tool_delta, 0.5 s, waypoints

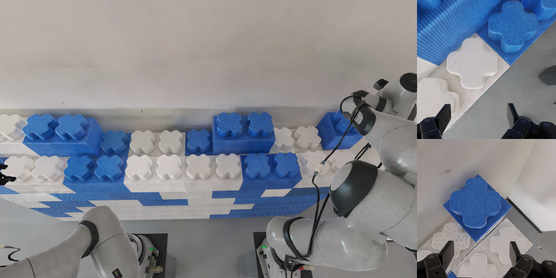R 680 794 571, 25 92 29, 75 0 -66, 78. L -833 941 370, 21 95 23, 72 0 -69, 78. Camera 2019, 2 86 51, 100 -2 0

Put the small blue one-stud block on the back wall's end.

R500500498500500500501 L500500500500500500500
